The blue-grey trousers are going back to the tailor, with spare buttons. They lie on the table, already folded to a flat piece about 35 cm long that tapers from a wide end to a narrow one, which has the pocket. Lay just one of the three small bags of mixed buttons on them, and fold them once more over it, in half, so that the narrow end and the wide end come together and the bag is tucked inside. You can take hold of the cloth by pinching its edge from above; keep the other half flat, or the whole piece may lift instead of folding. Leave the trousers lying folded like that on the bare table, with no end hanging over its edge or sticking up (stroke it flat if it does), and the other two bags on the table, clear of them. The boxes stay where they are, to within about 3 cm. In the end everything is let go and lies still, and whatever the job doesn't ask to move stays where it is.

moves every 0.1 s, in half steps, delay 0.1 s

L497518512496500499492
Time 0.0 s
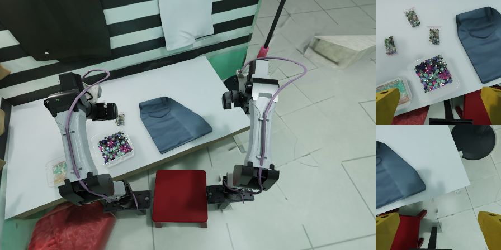C558 R547659375495587550599500511094 L411662363495589545600501509094

L494536525492500500492
L488572547486502499495
L483596566482502498500
L480614581478502499500
L477620591478502499500
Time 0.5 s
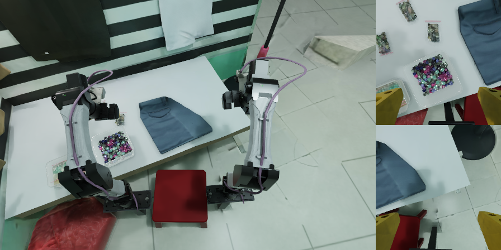C558 R547659375495587550599500511094 L408676371497594535600500508087

L476624597479502501500
L476626595479502501500
L476624595479502501500
L477622593480502499500
L478602589484500500500
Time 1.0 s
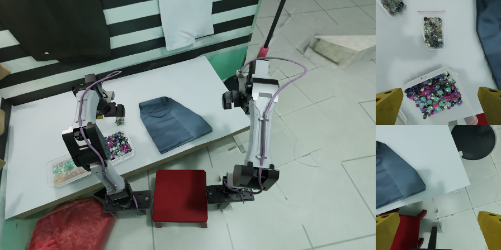C558 R547659375495587550599500511094 L404702387500598518600499507087

L480586580485500500500
L487560559489500501500
L492544541490500500500
L498522518494500500500
L502508507
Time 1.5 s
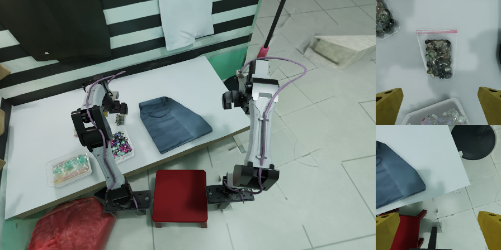C558 R547659375495587550599500511094 L400718401500599510600500507087

L505502495
L505500495
L505500495
L505500495
L503500495
L503502495
L501504494
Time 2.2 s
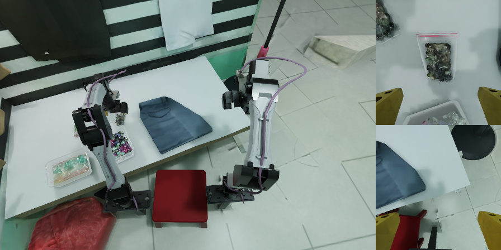C558 R547659375495587550599500511094 L401718402499600510600500506087

L501504494
hold
hold
hold
hold
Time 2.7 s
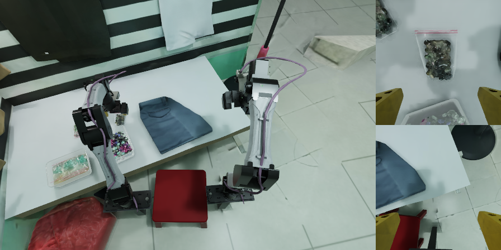C558 R547659375495587550599500511094 L401719401500600508600500507087

L499518506
L498536510
L496562516
L496584517
L497586514
L497578512
L497558512
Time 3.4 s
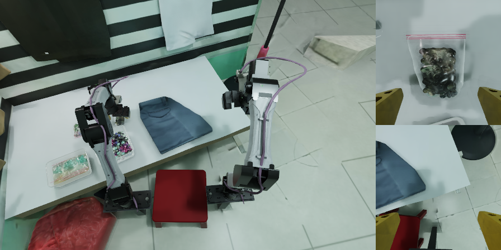C558 R547659375495587550599500511094 L400730403500600506600499507087

L497544512
L498528510504498501495
L499518506502498500495
L500512502502498500490
L500510500502500500490
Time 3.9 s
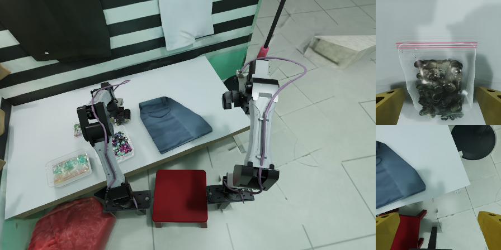C558 R547659375495587550599500511094 L400736404500600507600500507080

L500510500502500500490
L500510498500500500490
L501510494498500500490
L501510494498500500490
L501510494498500500490
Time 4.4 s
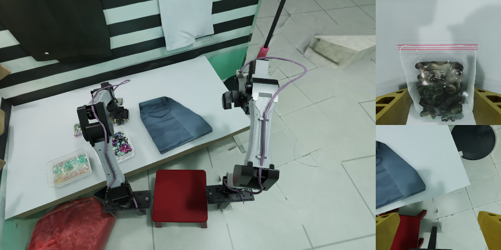C558 R547659375495587550599500511094 L400736404499600508600500508063

L502508492498500500490
L502510492496500499490
L502508492496500499490
L500508492496500499490
L500508492496500499490
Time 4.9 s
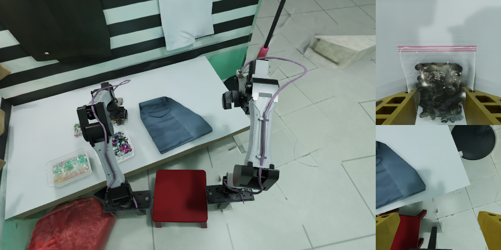C558 R547659375495587550599500511094 L400736405499600509600500508046

L500508494496500499490
L500508494496500499490
L500508494496500499490
L500508494496500499495
L500508494496500499495
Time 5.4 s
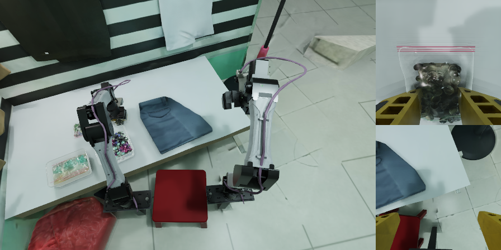C558 R547659375495587550599500511094 L400736405499600510600500508039

L500494494496500499495
L500478494496500499505
L500460494
L500440494
L498440500
L496448509
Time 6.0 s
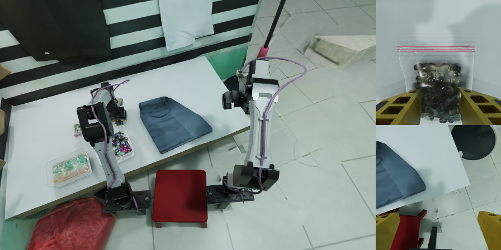C558 R547659375495587550599500511094 L400735403500600506600499508039

L496458509
L495460511508500502500
L494460515508500502500
L494460515510500502500
L494464515510500502500
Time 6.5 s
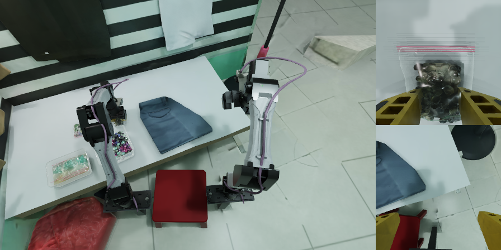C558 R547659375495587550599500511094 L401733402501600504600499508039

L498472510508500502500
L498474508506500501500
L498476508506500501500
L498480508
L500490502
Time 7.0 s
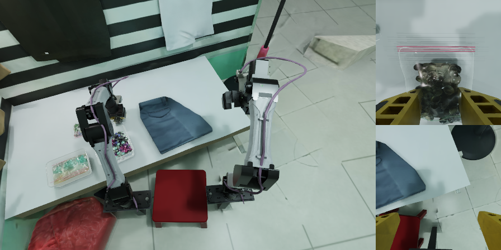C558 R547659375495587550599500511094 L400730404500600507600500508039

hold
L500504498
L500504498
L500504498
L500504498
L500504498
L500504498
L500504498
L500504498
L500504498
L507480498
L511456497
L537422491500506500500
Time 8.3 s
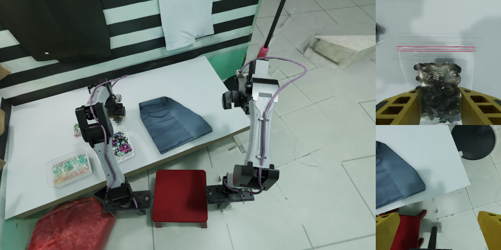C558 R547659375495587550599500511094 L400728404500600507600500508039

L563392489502510500500
L611408476502526500500
L645440466500538500500
L663480452496548499500
L663508448492552500500
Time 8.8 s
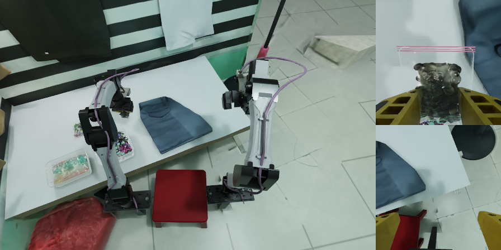C558 R547659375495587550599500511094 L418713401501600510600500492039

L658514453494552500500
L656508461500554500500
L657502465504554499500
L657500467506556500500
L654502470507556498500
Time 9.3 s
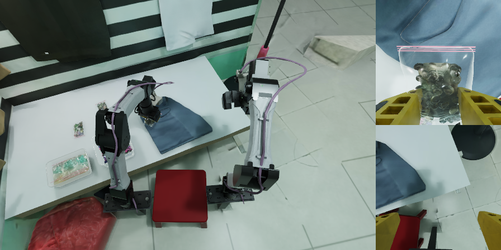C558 R547659375495587550599500511094 L456714390503600505588500453039

L652506470504554499500
L625528478502544499500
L602554488502534499500
L554588497498518500500
L521608505498508501500
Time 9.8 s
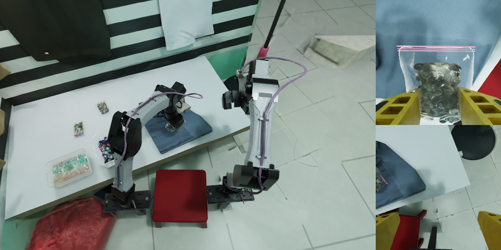C558 R547659375495587550599500511094 L481717383506600506570501429039

L504600507
L505582512
L507554514502502499526
L507536514502502499526
L504528509500502500517
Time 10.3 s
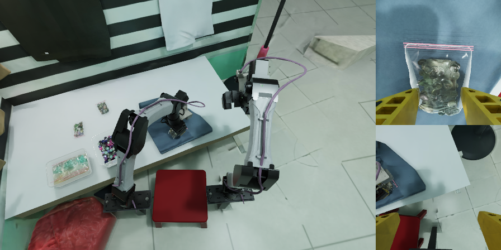C558 R547659375495587550599500511094 L481727383505600506570500429055

L501528504
L500528500
L498528500
L498526500
L499518498
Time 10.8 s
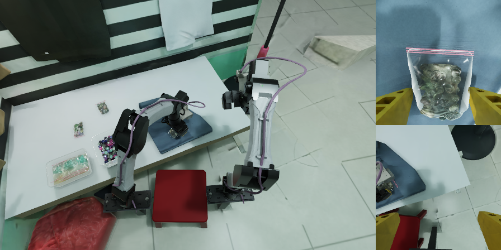C558 R547659375495587550599500511094 L481729384506600506570501428064

L499508498
hold
hold
R489518501498496500475 L498478500
R478536505497494497475 L498454500
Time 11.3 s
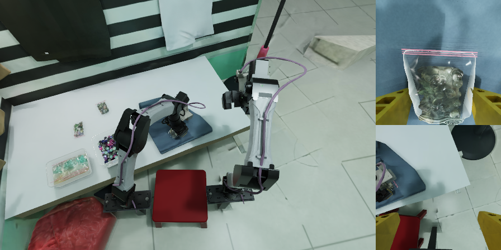C558 R547659375495587549599500511089 L481731384505600505569500428064

R461566507495490497486 L496412507
R446578511497486495500 L492374515
R436592515500486494500 L459396549509504482500
R433598522502486492500 L423434576513510466500
R431604528503488495500 L394476595517516455495
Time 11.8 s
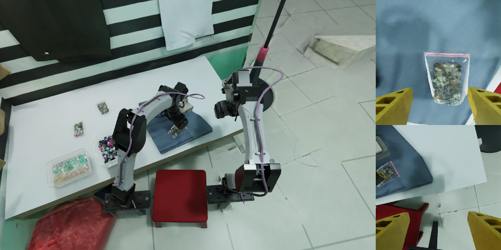C558 R537677375491592539598500522070 L479719390509599507569499428064

R432604534505488495500 L398488613526522447495
R431606538505490497500 L420490622535532441490
R426610541502492499500 L437492629540540438490
R424616541500492500500 L440502631544544441490
R424614539502494500500 L437498635548546442490
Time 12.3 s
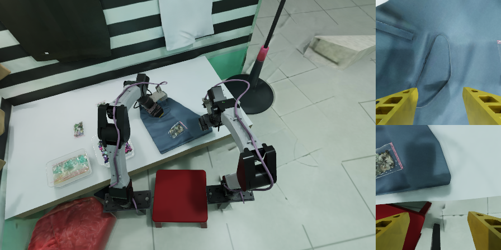C558 R522702376490594531594499534070 L453722411537592516563488423051

R431600536503496503500 L446486618548542448490
R438586534503498503500 L456478602547540454493
R453562532505500503500 L483472562534534463500
R462546528505500503500 L497474538525526473500
R479524519506502501500 L510478511513518481500
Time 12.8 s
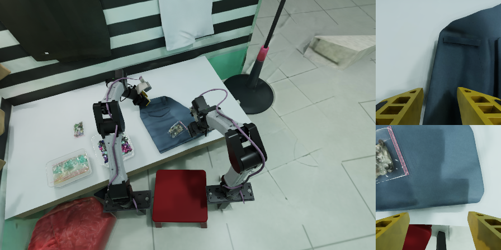C558 R510722379488596526592501539070 L439726433561574528545496411039

R489512512 L517478498506512485500
R497504505 L516476496503508486500
R500506502 L513476499503506488500
R502506499 L510478500502504490500
R500506498 L510480502502502490500
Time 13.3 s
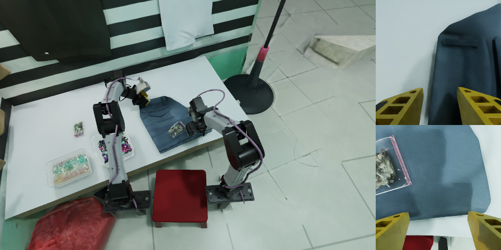C558 R508724382487595529592501538070 L439725434566570526540497408039

R501506496 L508484502502502492500
R500504498 L504490499
R502504499 L502494500
hold
hold
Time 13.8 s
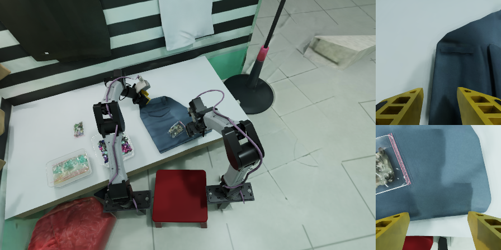C558 R508724381488595529592500538070 L441723434569567526539496408039

hold
hold
R497518505 L488520505
R491538510 L478538507
R494548509 L480550507
R494544507 L486554505
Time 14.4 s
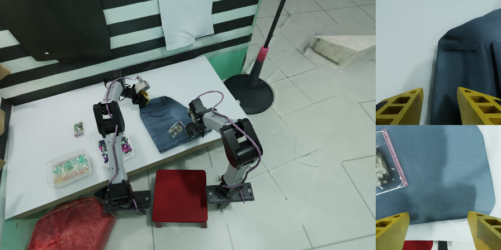C558 R508730381489596527593500538070 L438727434569568526539495408039

R494532509 L497544503
R493532511 L503540503
R494528509 L502534500
R494524507 L502532499
R495520505 L503532497498500508461
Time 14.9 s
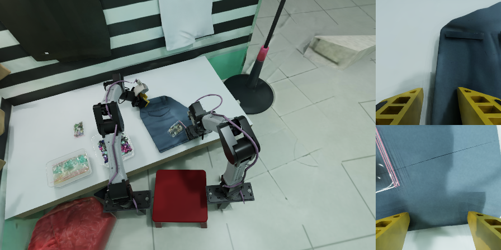C558 R508733382488595529593500538070 L437730435571565527539495408039

R497520503 L503534495496500507461
R500522498 L500534494496500509483
R501522494 L501534488490500508492
R501522494 L501532488490500508492
R501520496 L501530488490500508492
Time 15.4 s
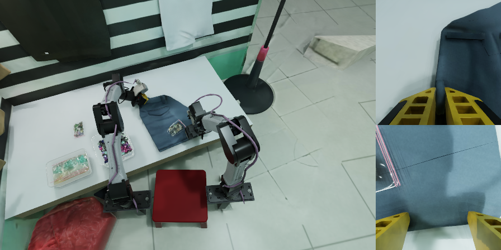C558 R507733383487594530593500538070 L437730437571564530539499408009

R501522494 L505512489490500506492
R501522494 L511494490490500506492
R501522494 L511494490490500506492
R501520494 L511494490491500504492
R501522494 L509496490492500500492
R501522494 L509496490492500498492
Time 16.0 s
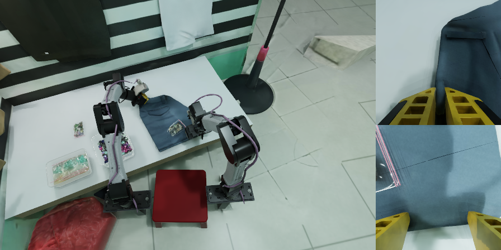C558 R507733383487594530593500538070 L437730437569566529540499408009

R501520494 L509496490492500498492
R501520494 L509494490492500498492
R501520494 L509496490494500499492
R501522494 L508498492494500499492
R501520494 L506498491494500499492
R501522494 L506498491495500497492
